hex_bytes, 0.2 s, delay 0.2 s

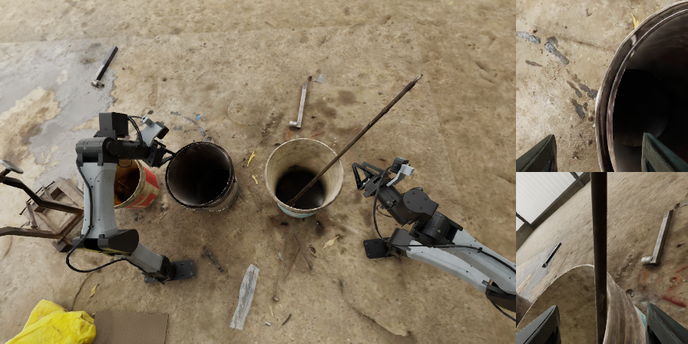R 259 687 263, -47 16 87, 72 64 28, 55. L -371 701 347, 40 84 36, 78 -11 -61, 55. Camera 1005, -8 93 35, 100 8 0

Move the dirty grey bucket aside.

80C8038017F98068047427F8801800800800800727
